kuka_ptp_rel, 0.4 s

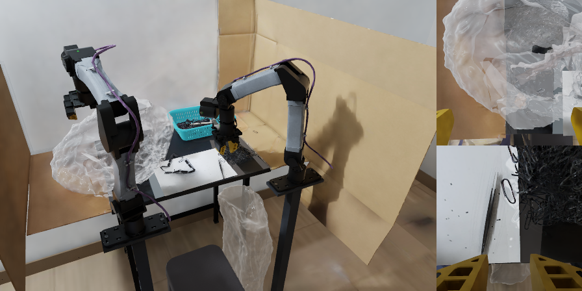R joints 45 94 66 -62 0 47, 196 -107 77, -1 -1 -100, -2 -100 1, 29. L joints 12 77 97 -82 7 10, 280 350 301, 47 -2 -88, 0 -100 2, 92. Camera -773 368 796, 77 -35 -54, -41 -91 0

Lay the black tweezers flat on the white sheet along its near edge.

R: PTP_REL {A1 3.94, A2 2.70, A3 0.21, A4 2.13, A5 -0.03, A6 9.67}
R: GRIP(31.1)
L: GRIP(92.8)
